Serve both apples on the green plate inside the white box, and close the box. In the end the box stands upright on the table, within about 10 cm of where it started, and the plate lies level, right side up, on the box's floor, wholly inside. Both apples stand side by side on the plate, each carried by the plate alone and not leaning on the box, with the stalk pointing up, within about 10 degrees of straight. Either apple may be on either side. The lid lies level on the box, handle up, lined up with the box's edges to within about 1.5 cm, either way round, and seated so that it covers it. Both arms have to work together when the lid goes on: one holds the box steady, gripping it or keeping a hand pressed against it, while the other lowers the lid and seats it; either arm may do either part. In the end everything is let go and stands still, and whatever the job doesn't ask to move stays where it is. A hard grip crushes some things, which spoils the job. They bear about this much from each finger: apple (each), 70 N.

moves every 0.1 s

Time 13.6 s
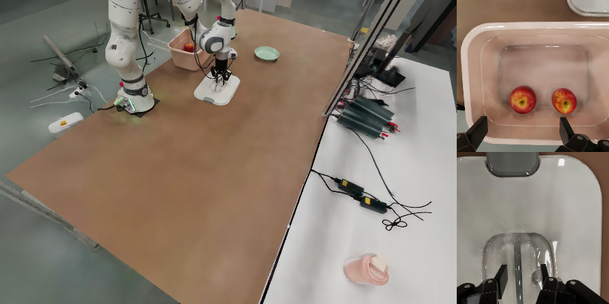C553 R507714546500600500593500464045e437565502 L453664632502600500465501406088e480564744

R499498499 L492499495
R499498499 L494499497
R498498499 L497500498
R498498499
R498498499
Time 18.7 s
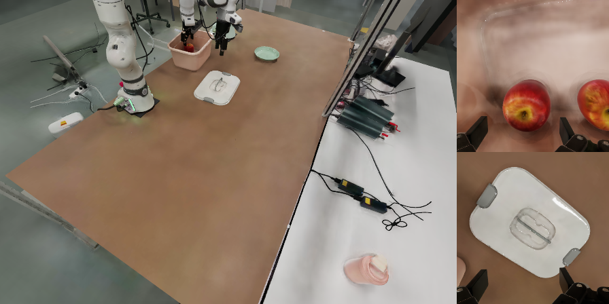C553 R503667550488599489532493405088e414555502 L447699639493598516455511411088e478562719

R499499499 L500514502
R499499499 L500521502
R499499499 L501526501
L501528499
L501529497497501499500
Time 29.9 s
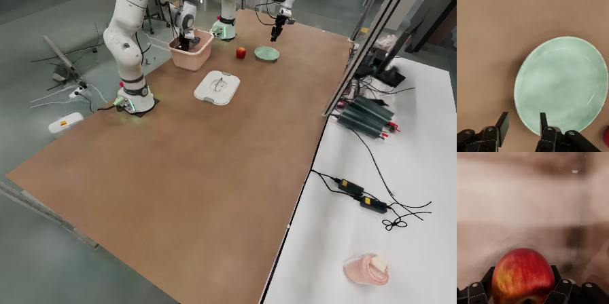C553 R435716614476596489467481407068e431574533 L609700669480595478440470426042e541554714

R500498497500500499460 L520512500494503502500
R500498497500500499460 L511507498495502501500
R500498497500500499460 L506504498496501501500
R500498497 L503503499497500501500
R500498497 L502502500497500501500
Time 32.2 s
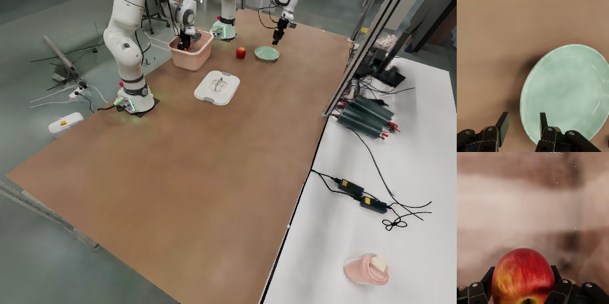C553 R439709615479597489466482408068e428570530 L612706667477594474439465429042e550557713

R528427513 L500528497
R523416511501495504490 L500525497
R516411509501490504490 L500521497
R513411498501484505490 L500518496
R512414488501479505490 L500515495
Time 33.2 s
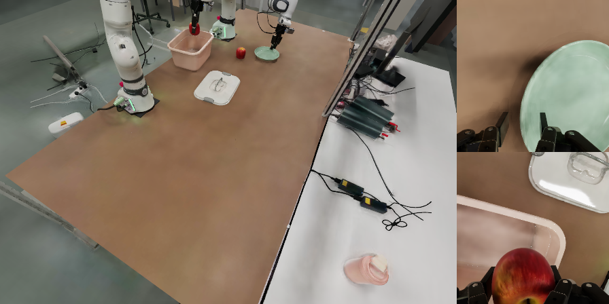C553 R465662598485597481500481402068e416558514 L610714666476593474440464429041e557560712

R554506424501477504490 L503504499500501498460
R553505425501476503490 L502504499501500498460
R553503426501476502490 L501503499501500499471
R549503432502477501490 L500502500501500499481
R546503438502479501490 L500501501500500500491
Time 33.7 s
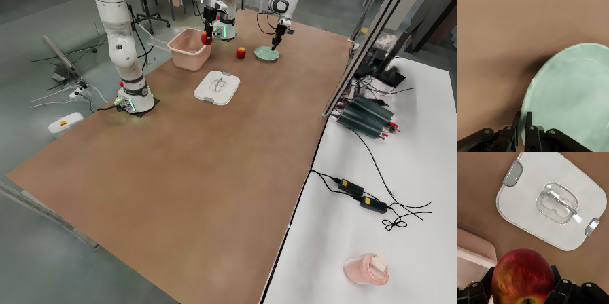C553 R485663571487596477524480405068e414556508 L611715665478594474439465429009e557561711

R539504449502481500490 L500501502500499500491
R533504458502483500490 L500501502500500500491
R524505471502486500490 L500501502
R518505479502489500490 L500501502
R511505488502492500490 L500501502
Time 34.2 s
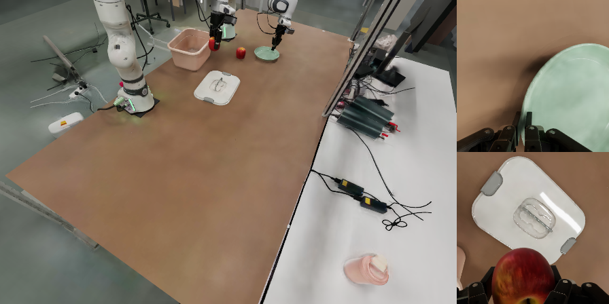C553 R496662557490596475536480409068e414555505 L611715665478594474439465429009e557561711

R506505494502493500490 L500501502
R504505497502494500490 L500501502
R503505498502495500490 L500501502
R503505498502496500490 L500501502
R503505498502496500490 L500501502
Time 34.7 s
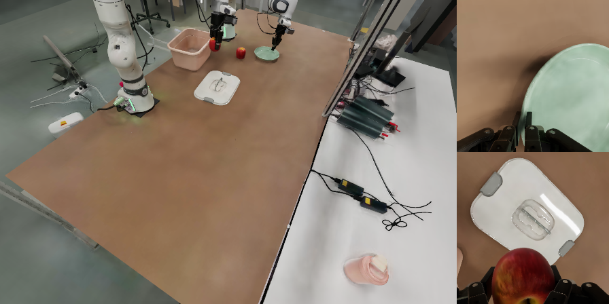C553 R497663556491597476539481410068e413555504 L611715665478594474439465429009e557561711

R502505498501497501490 L500501502
R501503499 L500501502
R501502500 L500501502
R500501502 L500501502
R500501502 L500501502
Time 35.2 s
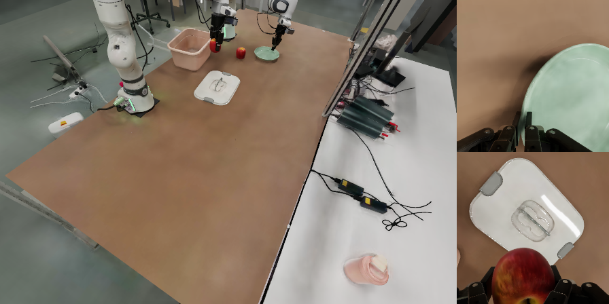C553 R497664555491597476541482411068e413555504 L611715665478594474439465429009e557561711

R500501502 L500501502
L500501502
L500501502
L500501502
L499494501
L499487501
L498479500
L498471500
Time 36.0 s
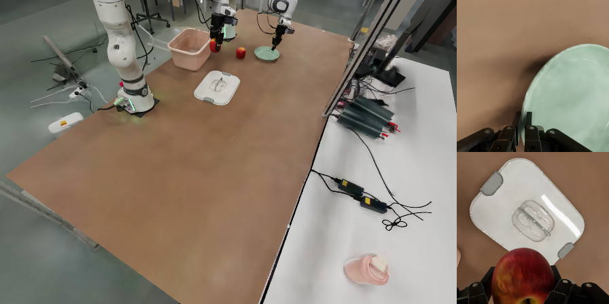C553 R497664555491597476541482411068e413555504 L611714665478594473439466429008e556560711

L495461499
L493453499
L491441500
R501499502 L489433503502499501494
R501499502 L481419504503497500495
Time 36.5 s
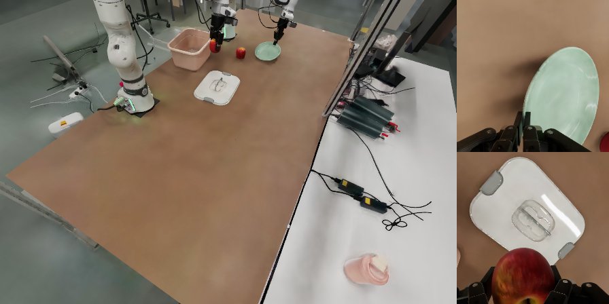C553 R497664555491597476541482411068e414555504 L611700662478593472439464430005e545556713

R501499502 L472408504503496500495
L463400504503495500495
L456397505503494500495
L443406500503494499495
L433418495504493499495
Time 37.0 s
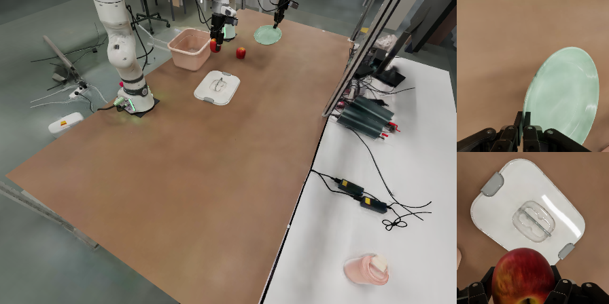C553 R497664556491597476541482411068e414555504 L601668658478593470442463427005e517551720

L420444485504493499495
L411467476503492499495
L406485469503492500495
L406495468503492500495
L408498468503491499495
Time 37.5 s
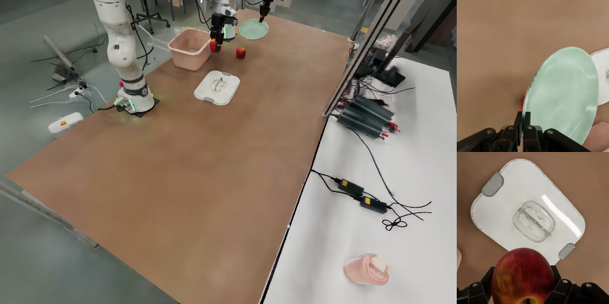C553 R497664556491597476541482411068e414555504 L574657646479593471446464424005e492556728

L412498468502491499495
L414498471501491498495
L416499474501490497495
L417500481501490497495
L417500486501490496495
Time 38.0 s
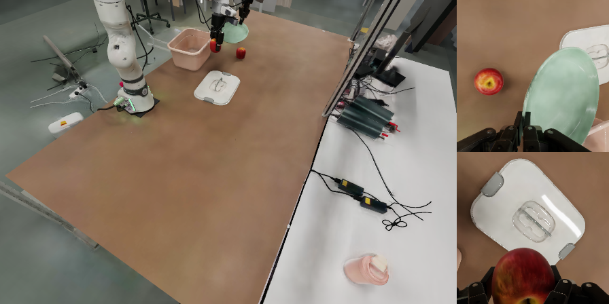C553 R497664556491597476541482411068e414555504 L538657632479593471452464420005e478565741

L416500496501490496495
L416500502500490496495
L417500511500489496495
L417500517500489496495e478567565
L419501521500489496495e484568563
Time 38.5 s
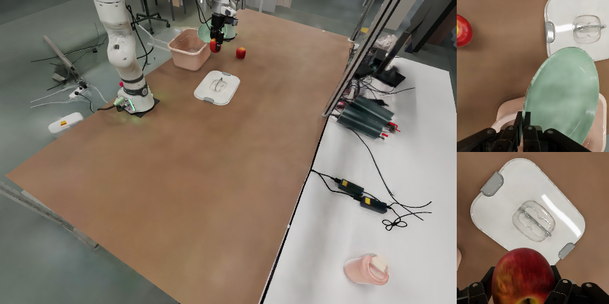C553 R497664556491597476541482411068e414555504 L499658631481594471457465417005e472580762

L420501521499490496495
L428501519499490496495
L434500517499490497495
L446499512499490497495
L455499507500491497495
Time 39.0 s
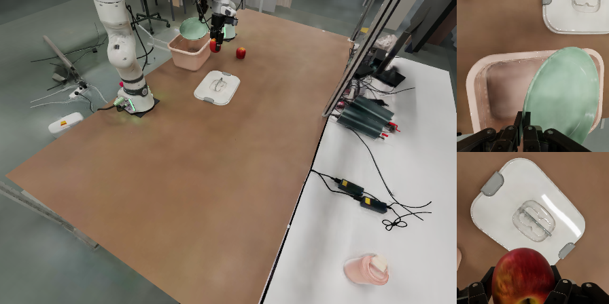C553 R497664556491597476541482411068e414555504 L469658639484594469462465415005e474595779

L469500503500492497495
L479501500501493498495
L492501498501494498495
L500501498501494498495
L505501497500495498495
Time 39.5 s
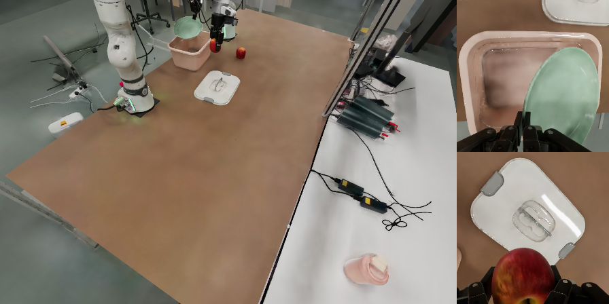C553 R497664556491597476541482411068e414555504 L460658640485594468464465414005e474598781

L506502497500495498495
L506502497500495498495
L506502497500495498495
L506501497500496497495
L506500497500497498495
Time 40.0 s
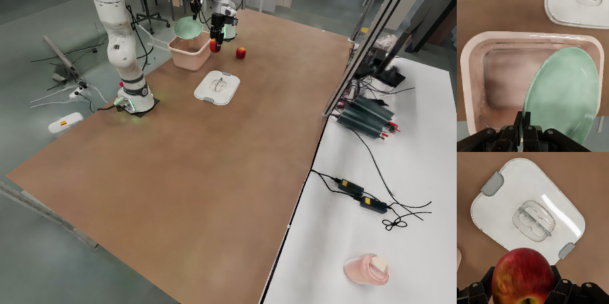C553 R497664556491597476541482411068e414555504 L461658640486594468466465413005e473599781

L505500497
L503499497
hold
hold
L498500501
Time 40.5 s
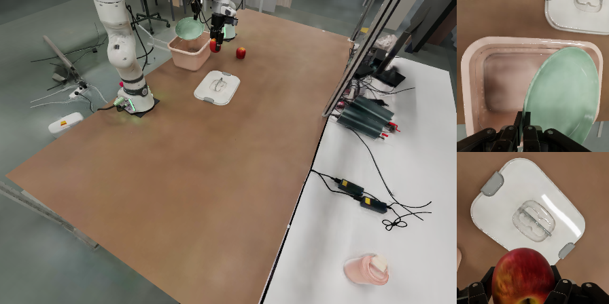C553 R497664556491597476541482411068e414555504 L462658639488594467467465412005e471601780

L498500501
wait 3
L500508502501500500495
L500515502502500499495
L501524503503500499495
L502530502503500499495
L504533500503500499495
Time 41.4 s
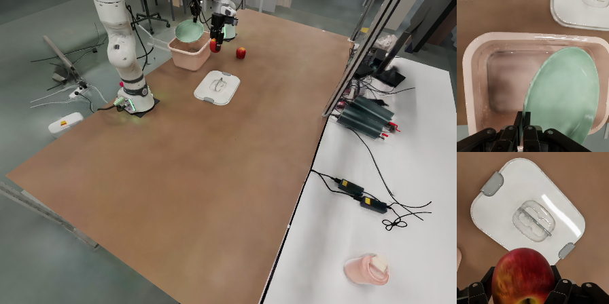C553 R497664556491597476541482411068e414555504 L461664641490595471466469411005e470601780

L506534498503499499495
L506537495504500499495
L506540494505500498495
L505544492506501498495
L502545490506501498495
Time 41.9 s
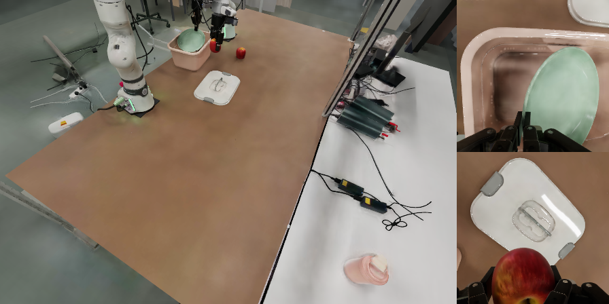C553 R497664556491597476541482411068e414555504 L462676641493597476467475409005e467600776

L499543489506501499495
L497541489506502499495
L497532490505502499495
L497525491504502500495
L498514492
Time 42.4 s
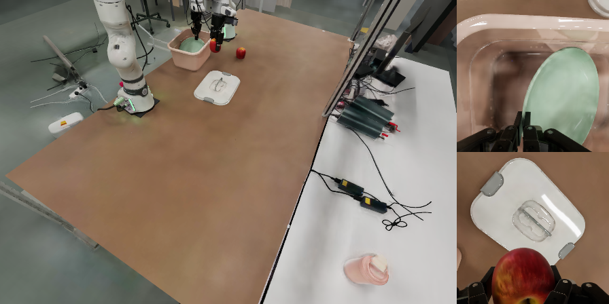C553 R497664556491597476541482411068e414555504 L462691639497599485467485407005e459598765

L498507494
L499503496
L500501497
L501506497500502500495
L502512498502502499495
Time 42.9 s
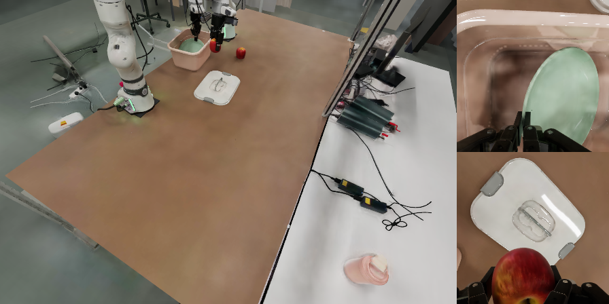C553 R497664556491597476541482411068e414555504 L462693638497599486466486407005e458597763

L502516499504502499495
L502517499505501499495
L502516499505501499495
L502518502506501499495
L502520504507501498495
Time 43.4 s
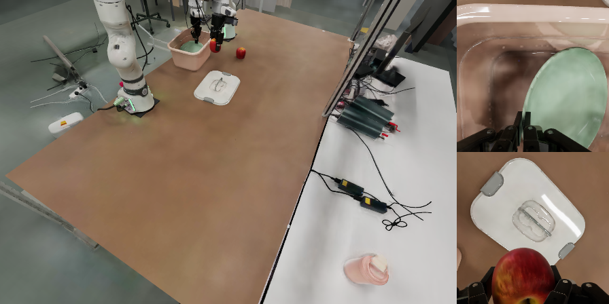C553 R497664556491597476541482411068e414555504 L462697638498600490466490406005e456596759

L502521505508501498495
L501522506508502498494
L501523507509502497494
L501523507509502497493
L502523507509502497493
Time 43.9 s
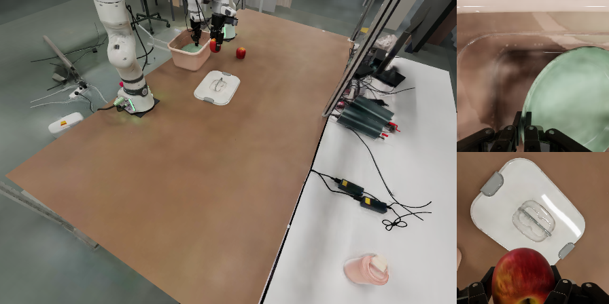C553 R497664556491597476541482411068e414555504 L463702639500600496466496406008e454596754

L502522507509501497492
L502521507509501497492
L502517506507501498491e496493480
L501513505506502498491e498493484
L501509505505502499514
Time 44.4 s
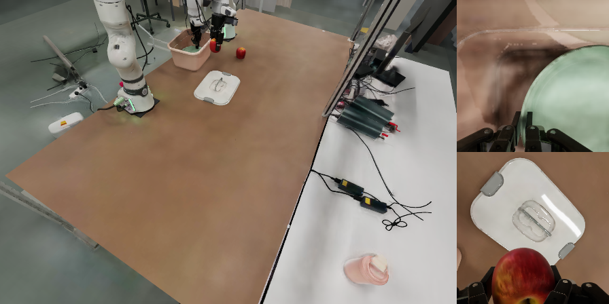C553 R497664556491597476541482411068e414555504 L463706640502600501466502406010e452596750

L501507505504502499514
L501506505503502499514
L502505504503502499505
L504503504
L504501503
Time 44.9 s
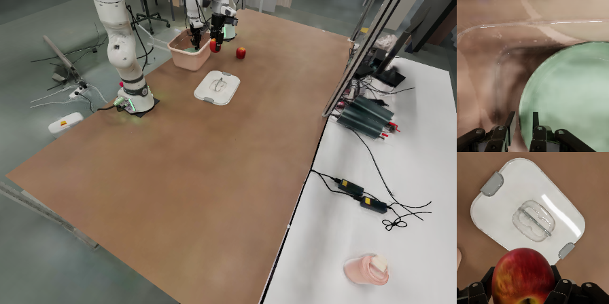C553 R497664556491597476541482411068e414555504 L463708641503600504465505407024e451595748

L503500502
L502500502
hold
hold
hold
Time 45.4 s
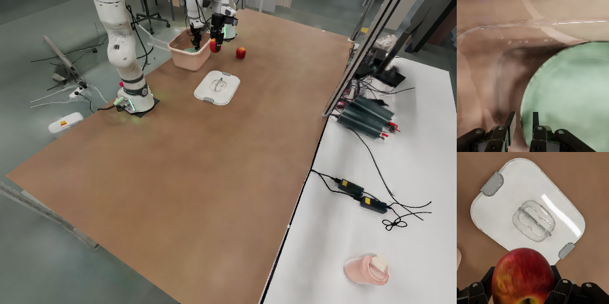C553 R497664556491597476541482411068e414555504 L463708641503600505465506407024e452594747

hold
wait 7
L499492500
L499484499
L499466498
L498450498
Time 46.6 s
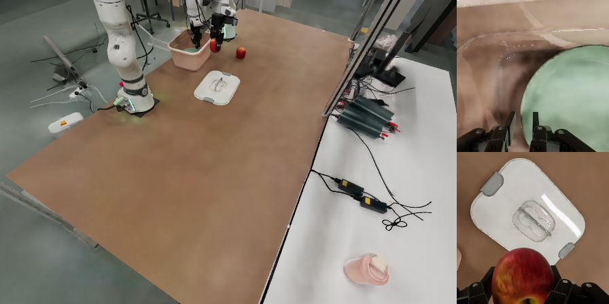C553 R497664556491597476541482411068e414555504 L464704640504600503463505407024e453593749

L497432500
L496419502501497501500
L509417502501497502540
L523418500501497502540
L548441498501497502540
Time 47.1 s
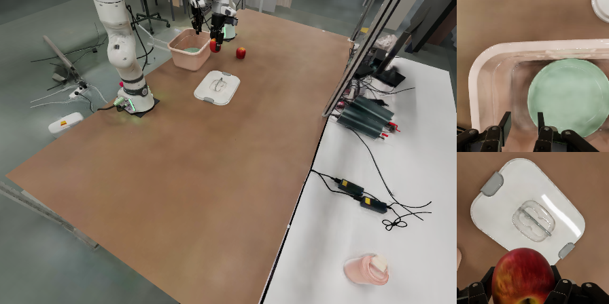C553 R497664556491597476541482411068e414555504 L469677639503600502463503407040e459587754

L567462496501498502540e508482489
L581482496501499502540e505481479
L587494496502499502533
L589498492501499503523
L588498490501500503514
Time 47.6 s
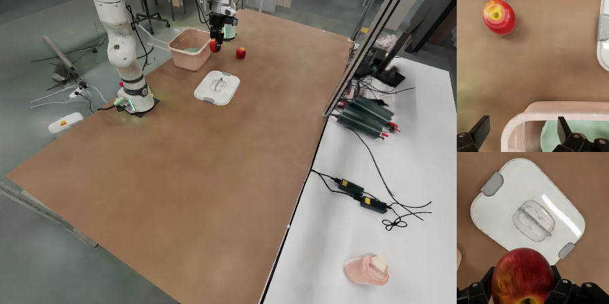C553 R497664556491597476541482411068e414555504 L497670637504600501465503406083e461583749

L586504491500500503500
L584510492500500504500
R496500506501498500490 L575529498500500504500e526464445
R492500513 L567544502500500504500
R484501528502495499490 L552555506500500504500
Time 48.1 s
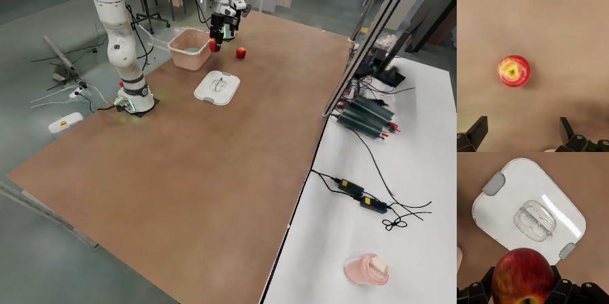C553 R496664557491597476542482411068e414555505 L532679635504600501465502406088e465572728

R477501541503493499490 L540560508500501504500
R468502558505491499490 L528554505499500504500
R462503571506491499490 L521546502498500505500
R458504580507490499490 L514533498498499505500
R457505585508490500490 L509524496497498505500
